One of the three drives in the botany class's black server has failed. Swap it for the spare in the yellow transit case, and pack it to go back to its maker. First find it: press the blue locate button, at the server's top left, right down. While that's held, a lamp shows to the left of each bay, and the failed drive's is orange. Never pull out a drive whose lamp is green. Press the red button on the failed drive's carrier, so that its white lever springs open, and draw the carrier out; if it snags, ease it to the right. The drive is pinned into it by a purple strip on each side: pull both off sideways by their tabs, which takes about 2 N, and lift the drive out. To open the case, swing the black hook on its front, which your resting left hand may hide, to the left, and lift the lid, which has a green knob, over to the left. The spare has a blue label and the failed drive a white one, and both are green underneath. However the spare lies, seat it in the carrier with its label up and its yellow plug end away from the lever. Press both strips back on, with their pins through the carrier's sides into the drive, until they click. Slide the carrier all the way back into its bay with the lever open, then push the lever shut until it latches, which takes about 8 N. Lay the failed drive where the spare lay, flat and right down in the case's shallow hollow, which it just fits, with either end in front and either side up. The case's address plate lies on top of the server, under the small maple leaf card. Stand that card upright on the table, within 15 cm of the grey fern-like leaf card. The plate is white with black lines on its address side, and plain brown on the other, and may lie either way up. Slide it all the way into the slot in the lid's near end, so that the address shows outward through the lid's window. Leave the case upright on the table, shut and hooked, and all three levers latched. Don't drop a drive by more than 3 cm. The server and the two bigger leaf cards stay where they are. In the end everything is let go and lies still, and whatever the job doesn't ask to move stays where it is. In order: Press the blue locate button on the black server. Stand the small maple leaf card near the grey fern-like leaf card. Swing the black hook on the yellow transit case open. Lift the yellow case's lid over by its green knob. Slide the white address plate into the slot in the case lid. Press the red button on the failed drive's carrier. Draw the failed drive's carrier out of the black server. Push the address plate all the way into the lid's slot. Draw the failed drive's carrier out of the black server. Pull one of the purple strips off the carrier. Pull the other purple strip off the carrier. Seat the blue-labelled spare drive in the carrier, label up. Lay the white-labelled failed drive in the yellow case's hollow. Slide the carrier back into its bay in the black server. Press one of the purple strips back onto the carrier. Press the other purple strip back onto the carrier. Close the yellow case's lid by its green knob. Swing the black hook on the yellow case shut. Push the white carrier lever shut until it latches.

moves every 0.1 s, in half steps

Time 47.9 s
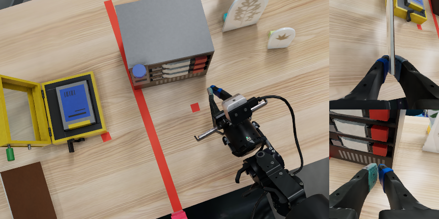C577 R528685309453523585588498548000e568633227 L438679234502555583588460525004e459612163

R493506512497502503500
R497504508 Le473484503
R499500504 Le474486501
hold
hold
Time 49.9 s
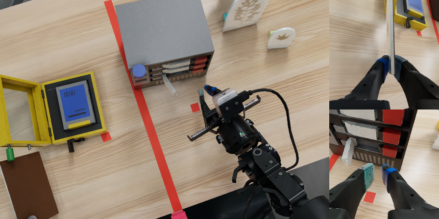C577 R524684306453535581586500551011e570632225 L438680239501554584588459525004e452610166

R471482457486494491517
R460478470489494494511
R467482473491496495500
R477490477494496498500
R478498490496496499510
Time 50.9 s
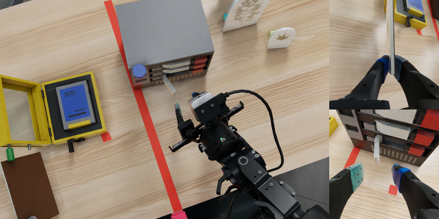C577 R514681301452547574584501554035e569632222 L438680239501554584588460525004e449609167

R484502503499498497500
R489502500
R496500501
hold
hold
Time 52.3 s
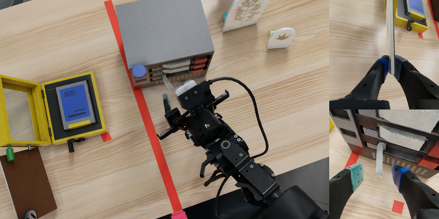C577 R507687308452549573583500555035e562635230 L437680242500553585589461525004e448610168

R474524535 L495504507
R485514522500500500465 L497502508
R495504507500500500465 L502502505
R499500497500500500480 L502502507
R499500497500498500493 L500504506
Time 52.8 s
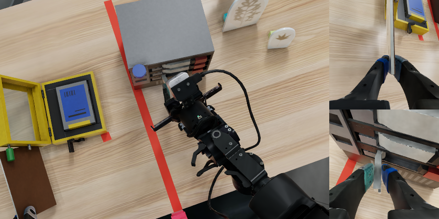C577 R505689312452549573583500555008e558636234 L436680244500553585589461524004e448611169

R499500497500498500493e510498508 Le492496504
R499500497500500500493e510498508 Le493494502
R501500485
R506500472
R509500463
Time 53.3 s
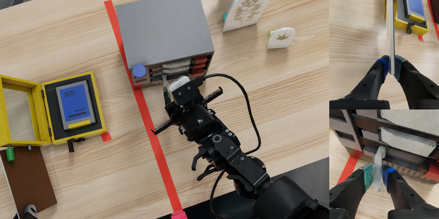C577 R506689309453549573584499555008e560636233 L437680244501553585588460525004e447611170

R509500463
R507500456
R509500457
R509500458
R507500464
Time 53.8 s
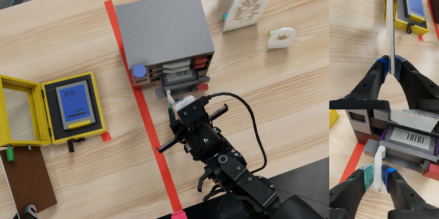C577 R508689300452549573584500555008e564634226 L437680244501553585588460525004e447611170

R506500470
R505500481
R504500484
R504500484
R504500482
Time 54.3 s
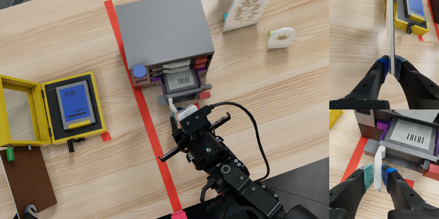C577 R509689296452549573584500555008e565634223 L437680244501553585588460525004e447611170

R505500481 Le491492501
R505500481 Le490492503
R504500484
R502500490
R501500496
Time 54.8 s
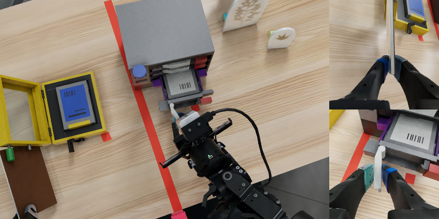C577 R510689293452549573584500555008e566633221 L437680244501553584588460524004e446610170

hold
hold
hold
hold
hold
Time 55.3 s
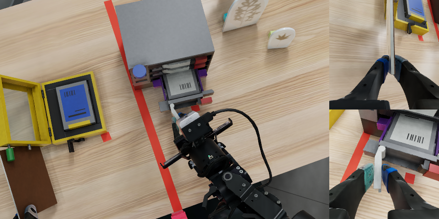C577 R510689293452549573583499555008e567633221 L437680244501553585588460525004e446610171

hold
R505500474 L502506501
R511500451 L504512501498500499498
R514502437 L507518505496502499498
R516500440 L509522503494502498498
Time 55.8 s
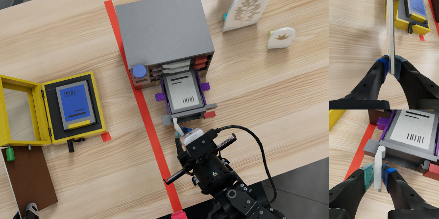C577 R512689284452549573583500555008e569630216 L437682245501554584589460524004e446611172

R516500440 L505510504491502497498
R517500442 L498498506488504498498
R514512439496486499493 L497496503485508499498
R507522441491474497493 L497496503488506498498
R498522452491462497493 L494492506486506497498
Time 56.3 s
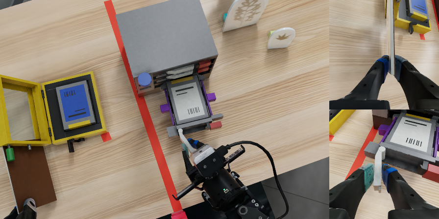C577 R514686279446543572580498560008e574627214 L436680247505560580588460525004e443609173

R490522452489456496493 L490488511484508496498
R487524453489452494493 L490488516487508500498
R482522451489450496493 L491492518491504501498
R482522449489448496492 L496496511
R484522445491448497492 L497498503
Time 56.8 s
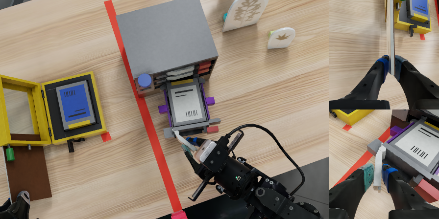C577 R513686279428544554558496581009e581626223 L434678251509566575589461524004e440608175

R483522443491448497492
R481522440489446496492 Le513510494
R481522436489444496492 Le513512494
R482520432486444497492
R483518430486444497492
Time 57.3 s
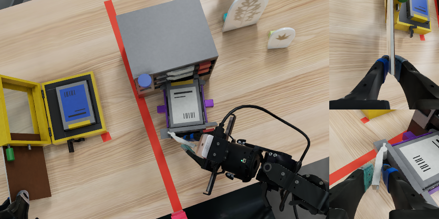C577 R511688279417547530530492595009e584625233 L434678251509566575589461524004e441608175

R482518426485442499492
R479516422485440499492
R476512421486436497491
R467510414486430497490
R463508408484424498490 Le512512496
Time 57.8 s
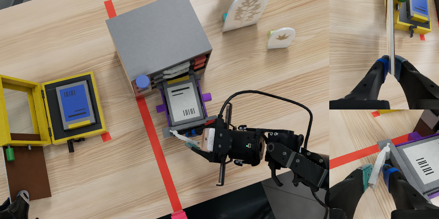C577 R512689281414549513510491599011e584624241 L434678251509566575589461524004e441609175

R461510401483416500490 Le512512496
R459514396481410499490e454506579
R460528388482406498490e436510583
R500500500500500500490
R500500500500500500490
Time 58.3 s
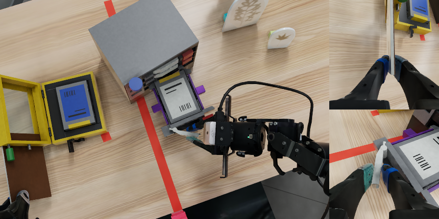C577 R513689283413549510505488599009e583624245 L434678251509566575589461524004e442610174

R497504501502490501492
R498502499500494500492
R499502497500498500492
hold
R497502497
R497502497
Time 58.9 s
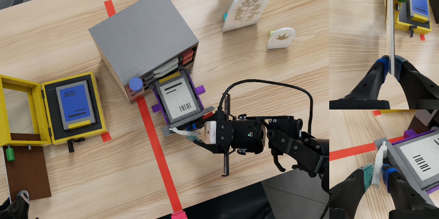C577 R513690284413548508502488599009e582624246 L434678251509566575589461524004e442610174

hold
R497500497497512501492
R499500497495524502492
R499498497494532504492
R501500498494534504492
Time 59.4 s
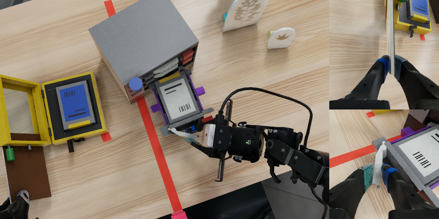C577 R512690283414547519517490598009e583625241 L434678251509566575589461524004e442610174

R503500499495536507492
R503500499495534507492
R504500499495534507493
R503500499495534507493
R503500499494536504493
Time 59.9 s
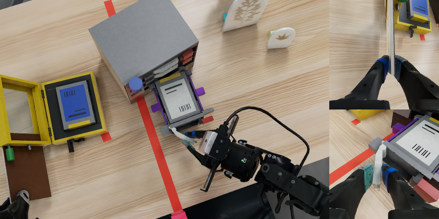C577 R512689282419542541543495590009e581627232 L434678251509566575589461524004e442610174

R502498501494536504493
R504498501496536505493
R504500501497536503493
R504500501497536501493
R502500501497536501493
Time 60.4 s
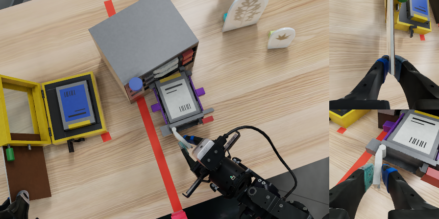C577 R512689280433541562567498574008e577628223 L434678251509566575589461524004e442610174

R506502502497522501493
R508502503498508499493
R511502506
R511502506
R511502506
R511502506
R509502505
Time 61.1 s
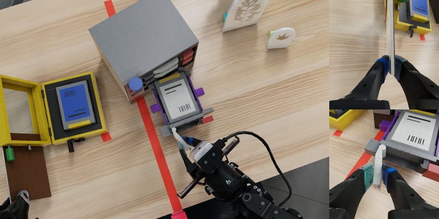C577 R511689280436541565571500570008e576629220 L434678251509566575589461524004e442610174

R507502505
R503500503
hold
hold
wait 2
R506500502 L499500504499500497498
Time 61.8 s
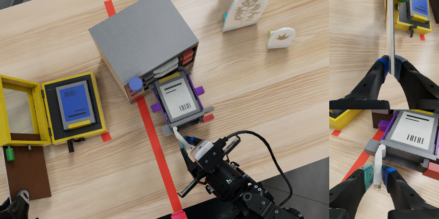C577 R512689281437541566572499570008e576629221 L434678251509566575589461524004e442610174

R509500505500496500493 L497500508
R512500507501492498493 L494500517497500497498
R512500509501490498493 L493500525
R512500509500490500493 L490500533
R514500509500490500493 L490502535
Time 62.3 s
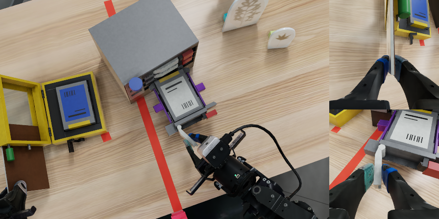C577 R515689282433542561567499574008e579627223 L432678256510567574588460524004e442613178

R514500509500490500493 L491502537e508530524
R515500512500490500493 L491502537e508530526
R515502512501490498493 L494500523500500500522
R517502512501490498493 L497500509500500500522
R507500515500494500493 L501504498498500499515
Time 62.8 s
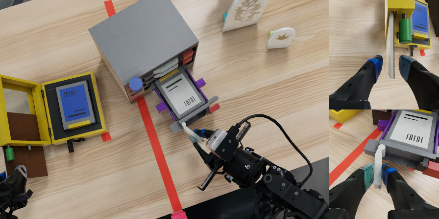C577 R517689284427542554560500580008e582626227 L430677262510566575588460524023e442616181

R499500519 L503506497
R492502523 L506496470
R491502524 L508486443
R495500515 L509498446505498504493
R497500508 L512510466515494505493e534506470
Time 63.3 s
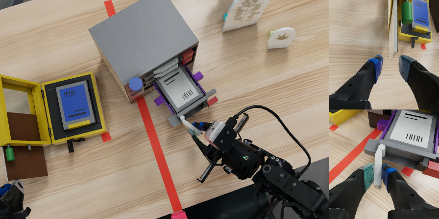C577 R516689287427543554559499581008e581627229 L430676255506563577589461525020e444613176

L521530482524490504487e550534484
L519542490528486504490
L512540502520488503488
L507530517516490502493
L495512537510496502500
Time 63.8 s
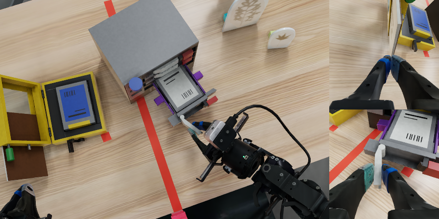C577 R516689288427543554559499581008e581627229 L433683256496547588588460526000e453622177

L493506544
L489498549
L490500550e483510536
L490502550e483510536
L489502547
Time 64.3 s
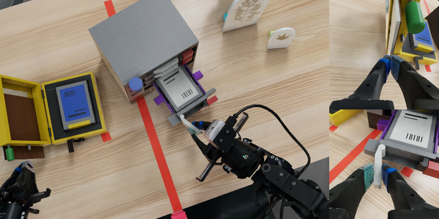C577 R516689288427543554559499581008e581627229 L431684267497546589588459525000e451626185

L486498538
L492502527
L497504520
L498504518
L500502513
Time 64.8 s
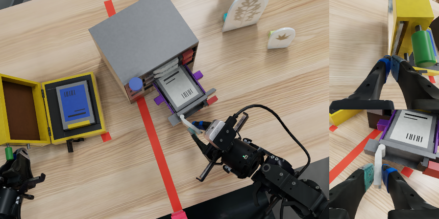C577 R516689288427543554559499581008e581627229 L429684273496547588588459525000e450627190

L502500507
L502498505
L503500503
L508494490
L515490478
L515492471
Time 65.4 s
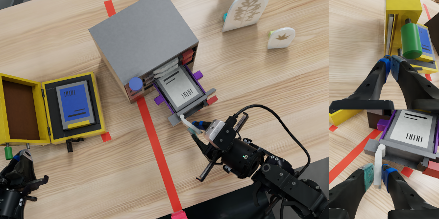C577 R516689288427543554559499581008e581627229 L431683271497547588588459525000e451627188

L503496480
L502494484e488486485
L502492484e489484483
L507498481
L508498484
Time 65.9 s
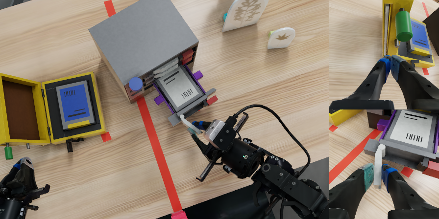C577 R516689288427543554559499581008e581627229 L432682268497547588588459525000e450624184

L504496482
L502496484
L500496487
L500498494
L497498497
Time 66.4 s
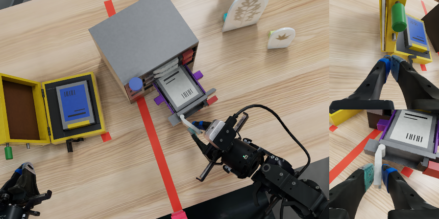C577 R516689288427543554559499581008e581627229 L433681265497547588588459525000e450623182

L497498497
L499500497
L497500497
hold
hold
hold
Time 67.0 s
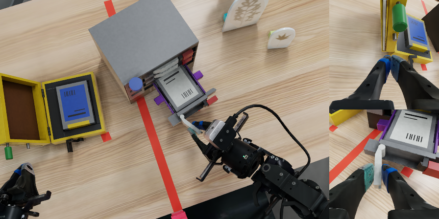C577 R516689288427543554559499581008e580627230 L433681265497547588588459525000e450623181

hold
R493500508501500498493 L528486499498504499500
R487500519501502496493 L555472501496508499500
R482498525 L573464503497514497500
R482498525501502496493 L570468517496516494500
R482498525 L566470530494518494500
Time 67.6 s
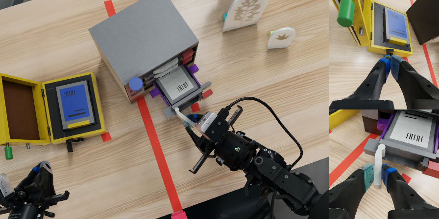C577 R513689292429544555561498579008e578629231 L446675266505551586589458520000e450621178

R483498524 L560470534495518496500
R482498525 L556472544497520497500
R482498527 L556478550494520494500
R480498531 L552478555494520494500
R477498541 L548484562496518494500
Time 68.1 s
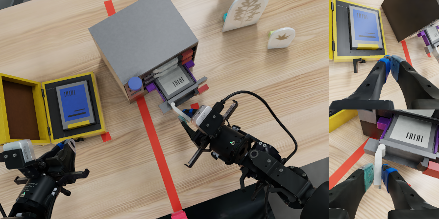C577 R511689295429544555561499580008e576630233 L459670277522555580589455507000e448623184

R500500500500500500493 L500500500500500500500
R500500500 L500500500500500500500
R495500507 L508510496494504500500
R497498503 L514492516
L505496504
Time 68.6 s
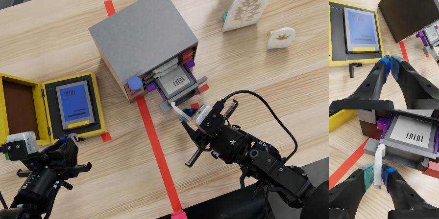C577 R511689295429544555561499580008e576630233 L459670278522556580589455507000e447624186

L506498502
L506498502
L506498502
L506500502
L504500501
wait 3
L511502529498506499500
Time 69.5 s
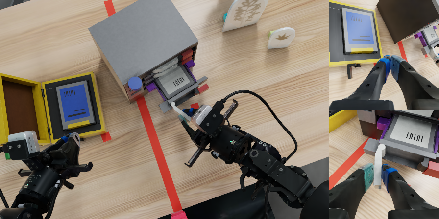C577 R511689295429544555561499579008e576630233 L460670279524556579589455506000e448625188

L520506556497512497500
R501500498 L523504572497514497500
L513506547496508499500
L515504548496508499500
R501500498 L518512556494512498500
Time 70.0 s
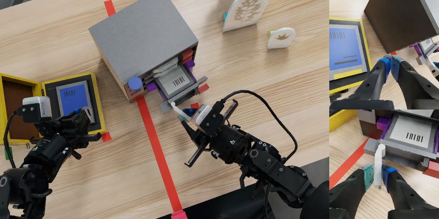C577 R511689295429544555561499579008e576630233 L466671293533557575588452498000e449629202

R501500496 L523506570495514496500
L512506549496508499500
L513510547496508499500
R501500496 L519518554494510498500
L519512554496508499500
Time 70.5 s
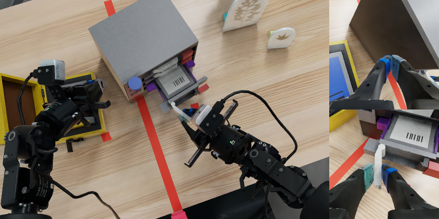C577 R511689295429544555561499579008e576630233 L471673307542558570586449491000e452629220

R501500496 L514514539
R503500497 L509524527
R496500494500504500493 L516522521
R488500493500508500493 L517516517
R482500491500510500493 L520506516
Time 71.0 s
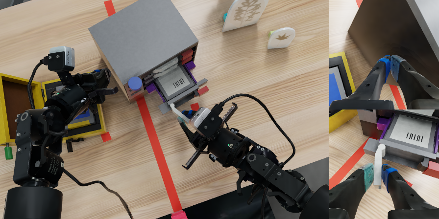C577 R511689294431544557563499577008e576630232 L473677313540561569587451492000e456628228

R480500491499510502493 L529500515
R484500492499510502493 L534494517501504496500
R488500493498512499493 L538490518502506494500
R491500497498512499493 L544486520505506493500
R491500497499514502493 L548484522507506492500
